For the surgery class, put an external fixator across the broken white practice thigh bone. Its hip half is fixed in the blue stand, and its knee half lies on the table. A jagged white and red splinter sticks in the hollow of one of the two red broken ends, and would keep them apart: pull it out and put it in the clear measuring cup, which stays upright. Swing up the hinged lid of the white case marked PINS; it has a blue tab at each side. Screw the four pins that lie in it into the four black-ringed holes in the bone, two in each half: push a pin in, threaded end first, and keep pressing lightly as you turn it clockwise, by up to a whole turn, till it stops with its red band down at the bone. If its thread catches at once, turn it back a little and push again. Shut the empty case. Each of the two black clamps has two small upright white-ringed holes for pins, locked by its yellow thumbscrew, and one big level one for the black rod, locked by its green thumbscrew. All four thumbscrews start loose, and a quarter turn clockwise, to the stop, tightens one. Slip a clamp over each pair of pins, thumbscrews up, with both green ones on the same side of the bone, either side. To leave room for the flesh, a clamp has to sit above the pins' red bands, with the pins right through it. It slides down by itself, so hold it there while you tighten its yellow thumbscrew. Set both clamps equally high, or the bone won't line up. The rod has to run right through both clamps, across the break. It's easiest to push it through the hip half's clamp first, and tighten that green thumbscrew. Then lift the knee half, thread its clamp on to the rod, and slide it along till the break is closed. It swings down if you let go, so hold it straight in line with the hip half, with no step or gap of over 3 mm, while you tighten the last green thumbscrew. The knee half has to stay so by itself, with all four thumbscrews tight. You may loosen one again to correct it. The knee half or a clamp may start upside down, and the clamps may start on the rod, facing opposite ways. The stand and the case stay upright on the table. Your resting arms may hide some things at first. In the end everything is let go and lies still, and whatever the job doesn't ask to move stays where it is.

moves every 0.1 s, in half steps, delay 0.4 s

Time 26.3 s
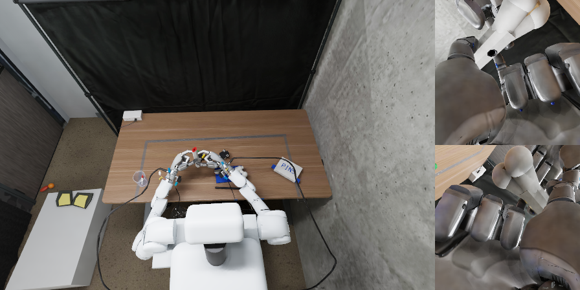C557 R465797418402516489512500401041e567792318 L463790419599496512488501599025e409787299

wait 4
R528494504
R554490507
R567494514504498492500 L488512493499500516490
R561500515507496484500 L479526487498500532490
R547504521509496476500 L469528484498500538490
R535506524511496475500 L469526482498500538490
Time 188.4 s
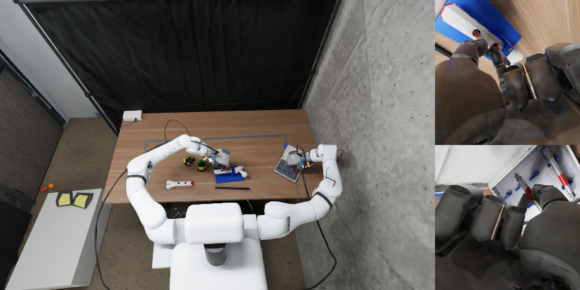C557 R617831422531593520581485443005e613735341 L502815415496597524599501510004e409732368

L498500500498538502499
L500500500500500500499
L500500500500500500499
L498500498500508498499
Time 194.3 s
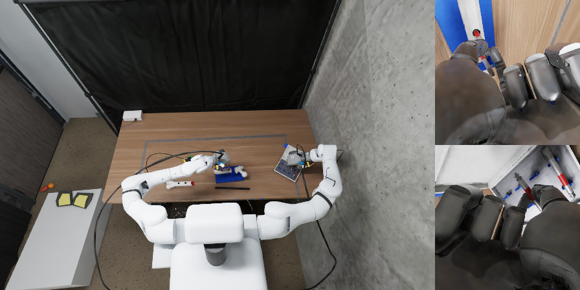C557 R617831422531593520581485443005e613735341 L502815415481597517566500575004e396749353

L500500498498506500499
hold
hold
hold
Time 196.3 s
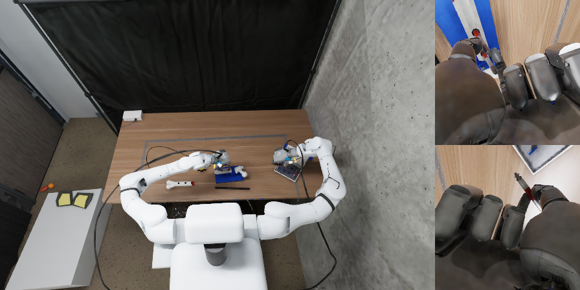C557 R589818417524597510582485445005e615732339 L502813415482597518571501570016e395745354

R440490491494500504500 L486476493511494491500
R424486492492498506500e495494516 L485474489511494489500
R454494493e495490512 L493484490504496494500
R456494496496498500500 L487486489508494492500
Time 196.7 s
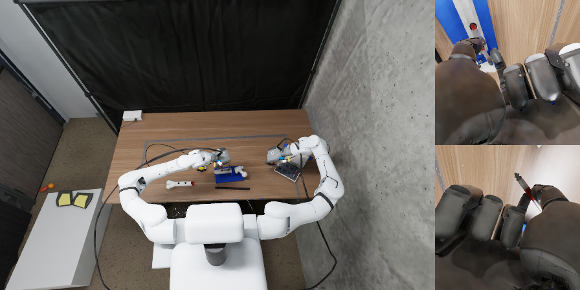C557 R579815416522597507583485446005e614732340 L502808415483597520571498570016e393744353

R442490493494498502500 L483484487515492487500
R426486490494496506500 L477486479515490485500
R452494493 L485496481507494490500
R452494493496498502500 L485494481509494488500
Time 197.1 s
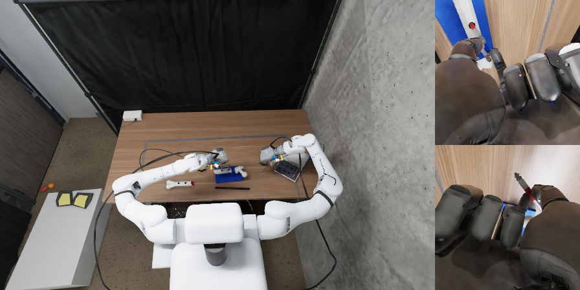C557 R568813415519598503583485446005e614732342 L500804414488596526568489573016e388744347

R438490493492500504500 L481486485513492487500
R422484492492498506500 L475490479513490485500
R452492493 L485496483509494490500
R452492493496498502500 L485500479507494490500
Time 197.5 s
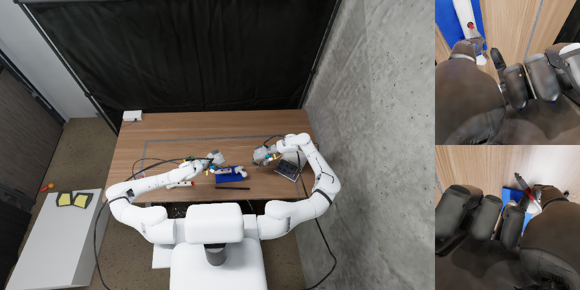C557 R557811414517599500584486448005e612732344 L497801411495594534562476574016e382745338

R440490493494498504500 L483490481513492487500
R422486490494496506500 L475490477515490485500
R450492493 L485500479507494490500
R450492493496498502500 L485502481507494490500
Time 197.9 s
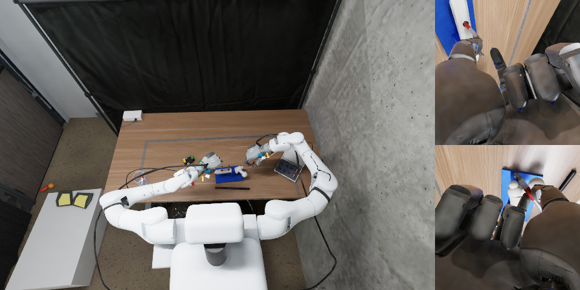C557 R544808412513599495585486449005e610733348 L493797408502590544555462575016e378745329

R440488493492500504500 L481490483513492487500
R423484488492498506500 L475494477513490485500
R452492493 L485502481504494492500
R450492491496498504500 L485502481506494492500
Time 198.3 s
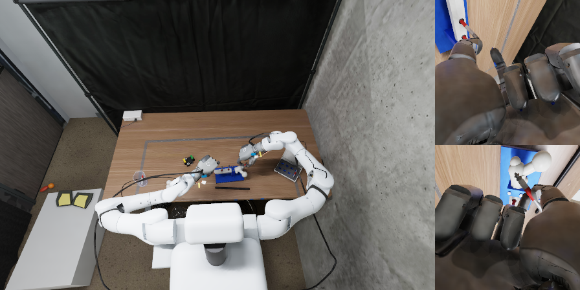C557 R535806412512599492585486449005e608734351 L490795406506586551548453574016e375746322

R438488491494498504500 L481490485513490487500
R423484488492498506500 L477496477513490485500
R450490493496498504500 L485504481507494490500
R452492493496498504500 L483504483506494492500
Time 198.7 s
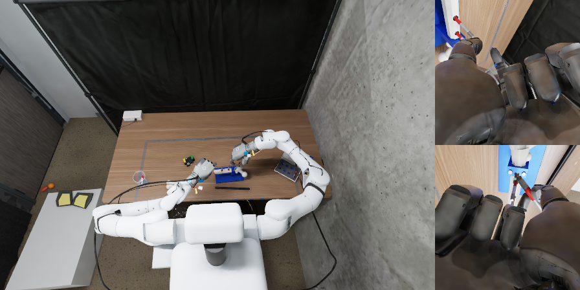C557 R524804410509599487585486450005e605735354 L487792403510580559541443571016e374746316

R438490493494498504500 L479494485513490489500
R422486490492498506500 L475494481513490485500
R452492493 L485506485507494490500
R454492493496500502500 L485504485506494492500e505518476
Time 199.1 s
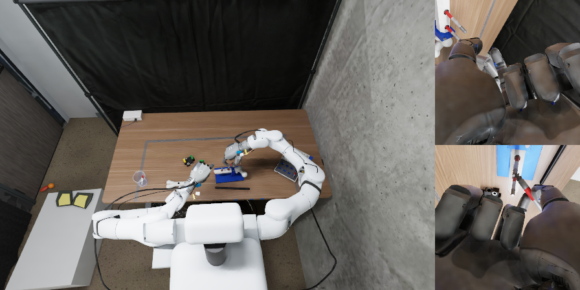C557 R513801409506598483586487451005e601737358 L484790400514574566531434568016e374748311

R440488493494500504500 L481492485513492489500
R427484488494498506500 L477492483515490487500
R452492491496498504500 L485500487509492490500
R464494496496498502500 L489502489504494492500
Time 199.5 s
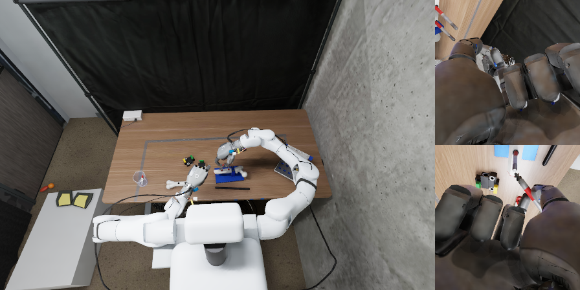C557 R502799408504598479587487452005e596738362 L480788397516567572522426564016e374751307

R464494498496500502500 L489498489506496492500
R462492496496500502500 L488500491506496494500
R470494494 L490502493504496496500
R476496497498500502500 L492500494504496496500
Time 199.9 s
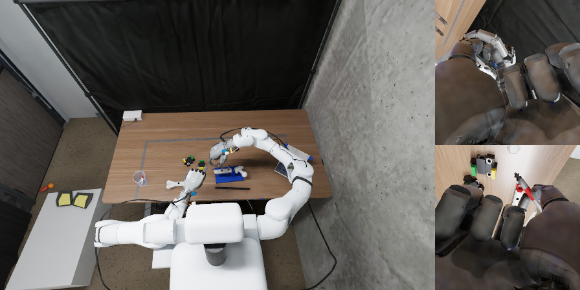C557 R491797406501597476588488453005e591739365 L477786395517559579512420558016e375754304

R480498497e486512505 L494500496504496496500
R482498497498500502500 L494502496
R484498499 L494500496504498496500
R484496499496500502500 L494500496
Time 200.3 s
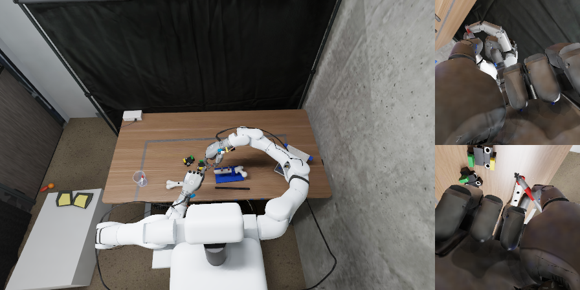C557 R485795405500597474588488453005e588740367 L475785393518555581507417555016e376756302

R484496499 L496502496502498498500
R490498499 L496502498e503506484
R496500500 Le503506486
hold
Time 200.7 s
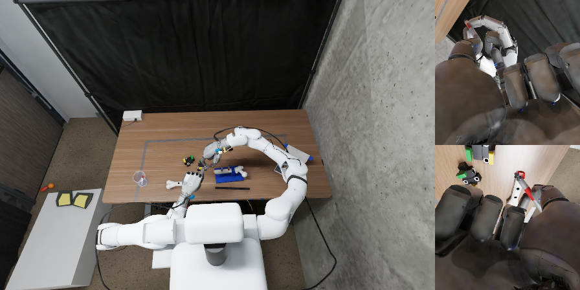C557 R482795405499596473588488454005e586741368 L474784392518553583504415553016e377757301

hold
hold
hold
L505506514494502502500
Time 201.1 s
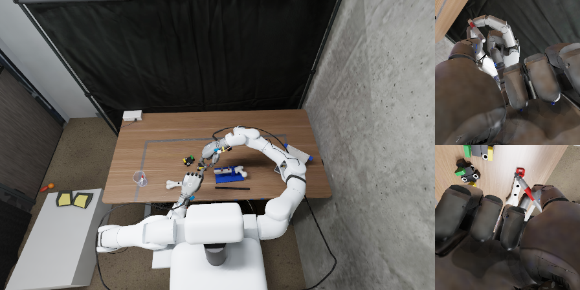C557 R481794405498596472588488454005e585741368 L474784392517552583503415553016e377758300

L511508527490502503500
L510502531492500504500
L507496520
L507500514498502500500
L507506512
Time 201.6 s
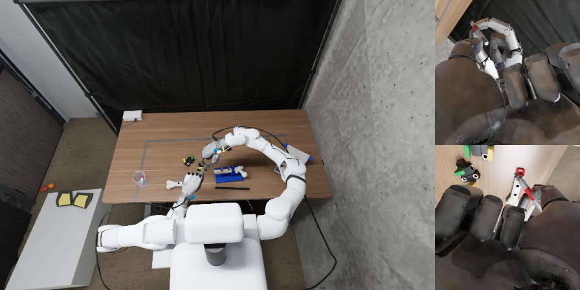C557 R481794405498596472588488454005e585741369 L475787394517556581505418556016e377758301

L505504514
L503504510
L503504510
L503506510
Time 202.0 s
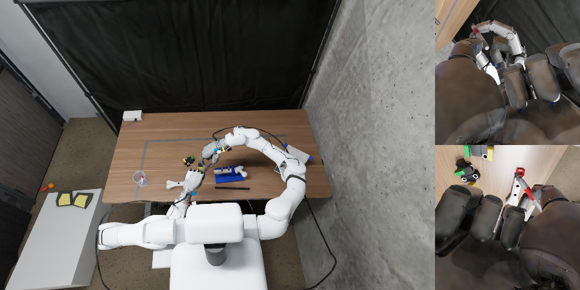C557 R481795405498596472588488454005e585741369 L476787397517558579506419558016e378759303

L503508512
L504506508500500502483
L502502504500500502483
hold
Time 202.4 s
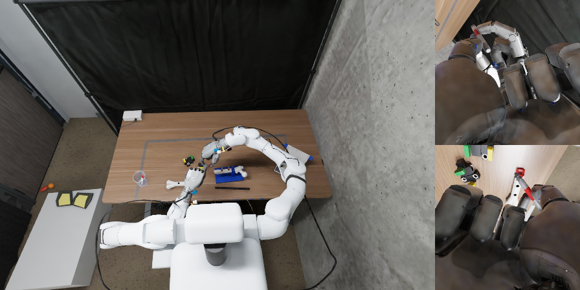C557 R481795405498596472588488454005e585741369 L477788399518558579506419558016e379760304

hold
hold
hold
hold
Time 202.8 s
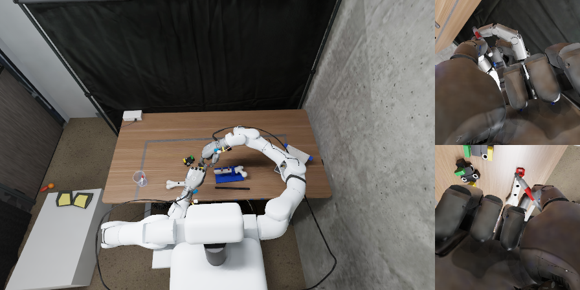C557 R481794405498596472588488454005e585741369 L478789400517558579507419558005e379760304

hold
hold
R500500500500500500521
R500500500500500500521
R500500500500500500510
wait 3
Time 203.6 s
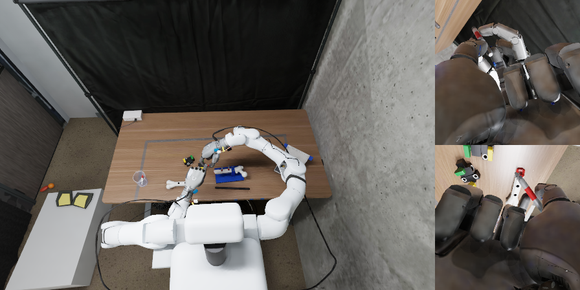C557 R481795405498596472588488454020e585741369 L478789400517559579507419558005e379760304

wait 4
R505480516
R510462531
R514464539502506502500
R516476537502512504500
R521508521497524510500 L480508499486492503498
R523530511495532514500 L462516500471484508498
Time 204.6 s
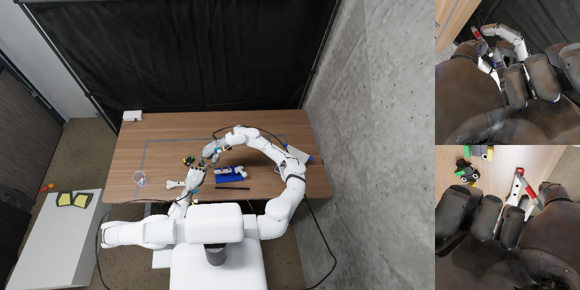C557 R482791408499596472588488454021e585740369 L478789400517558579507419558005e379760304

R524548497495534512500 L456516498465482508498
R515548491495534512500 L458514498465482508498
R495546482495534514505 L456512500467482510498
R483552477493534514505 L458510502469482508498
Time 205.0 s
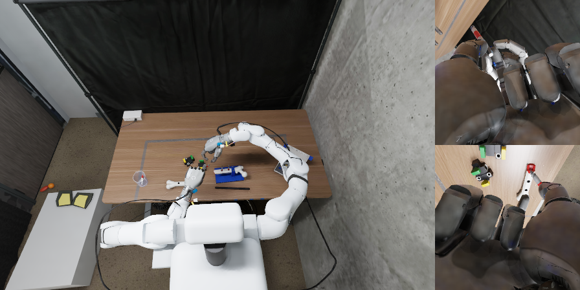C557 R485791412489595472581493442021e590740365 L474792400510567574506426567005e378758304

R466554468493534514507 L458510502469480508498e498494506
R456554465493534512506 L458510502467482508498e501498510
R450552461493532514507 L460510502467482508498
R448554459495532514505 L458508506469482510498
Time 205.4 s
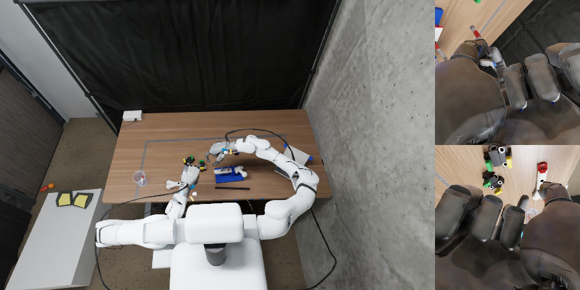C557 R484800412473593475564498423025e599747355 L464797400496584555500445584005e376754305

R448558457493532514507 L464510508471484508498
R445556453491532514505 L465512508474484507499
R444554459493530514507 L465526508475484509499
R442554459493528514506 L464542508473484509499
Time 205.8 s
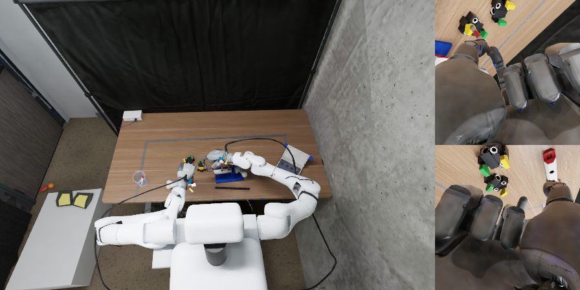C557 R476809409459589482543502410033e600756347 L454802399483594530491468594005e376754308

R444552465493524510500 L472552506478488507499
R449546473494518508500 L477548509484490507499
R457536482496512506500 L484544503486492505499
R478524491498508502500 L492526502492496502499
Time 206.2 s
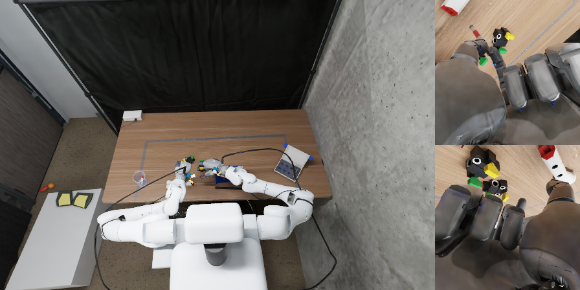C557 R465819404447585491521502402041e595767341 L447808399476597508481487597005e378756314

R482520493498506502500e477522487 L498510500
R482518499
R480518499498506502500
R486514501
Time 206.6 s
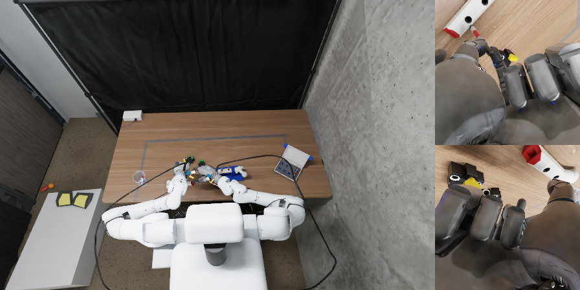C557 R457825400443582493512500401041e587776337 L444816400473596498476496597004e380758317

R486514495
R488514497500504500500
R488512499
R488514495498504502500
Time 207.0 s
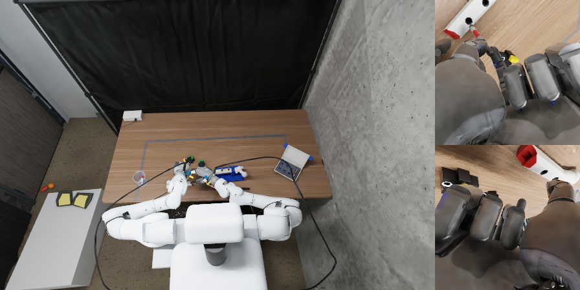C557 R453827400442581495509500400041e583779336 L444816400473596498476495597004e380758318

R492512498
R498508500
hold
hold
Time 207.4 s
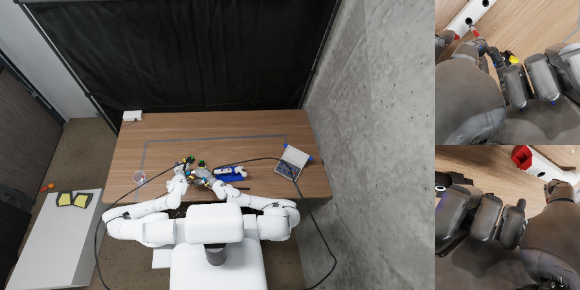C557 R451829400441581496507500400041e580781335 L444816400473596498476496597004e380758317

hold
R502524500
R504538498500504500500
R504544494
R500536492
R500528496
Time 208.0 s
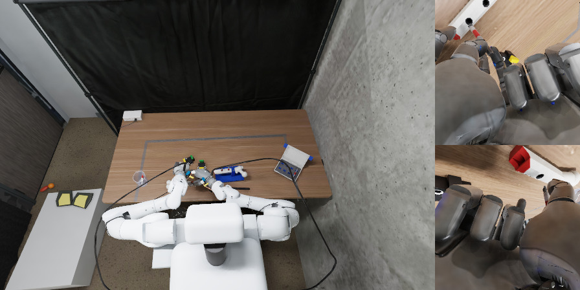C557 R450831400441581497506500400041e579782334 L444816400473596498476496597004e380758317

R500524498
R500516498
R500512498
R500514498
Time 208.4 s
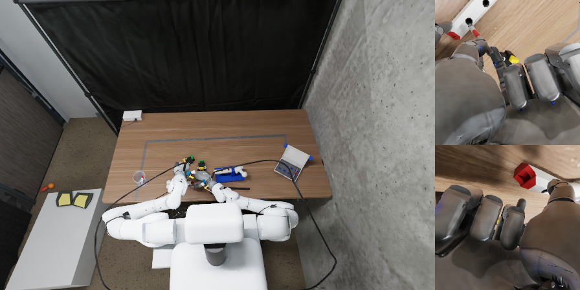C557 R451838400441581497504500400041e578783333 L444816400473596498476496597004e380758317

R500518496
R500518496
R498516496
R498508498498502500460
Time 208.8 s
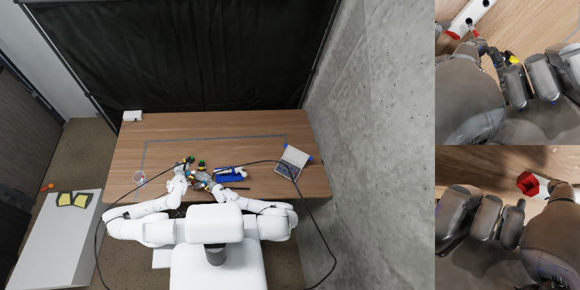C557 R451840400441581497504500400041e577784333 L444816400473596498476496597004e380758317

R498504498498502500460
R500502498500500500476
R500500498500500500476
R500500498500500500476
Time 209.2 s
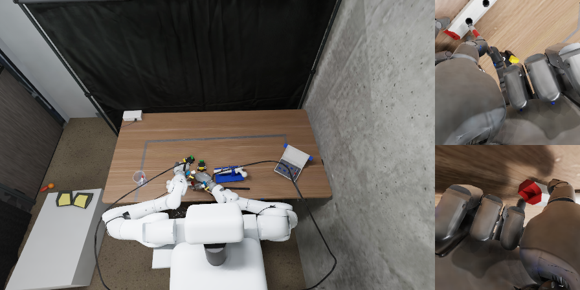C557 R451843400441581497504500400026e576784332 L444816400473596498476496597004e380758317

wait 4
L500504500504500502499
L498510500510500503499
L498518494508502500499
L498520492508502500499
L496512496
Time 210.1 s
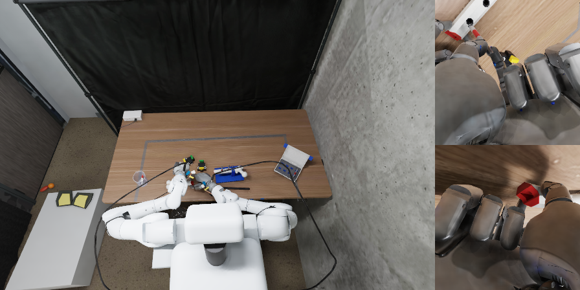C557 R451843399441581497504499400026e576784332 L444816401472596500476493597004e380758317

L498508494
hold
hold
hold
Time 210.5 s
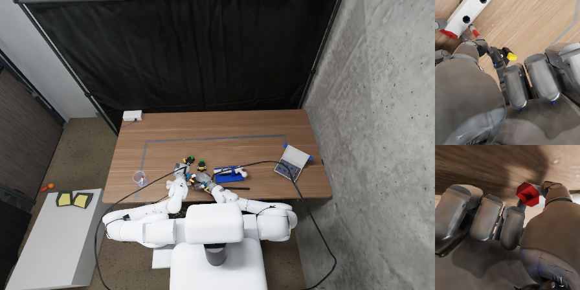C557 R451843399441581497504499400026e576784332 L444818400472596506478487597004e380760314

L498502500
L498504500
L498506500498498500499
L498506500
L500506500
L500508502
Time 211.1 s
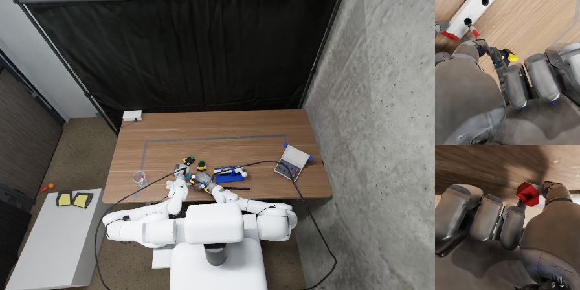C557 R451843399441581497504499400026e576784332 L444819400472596506477487597004e380760314

L500508500
L500508498
L502506498
L504506500
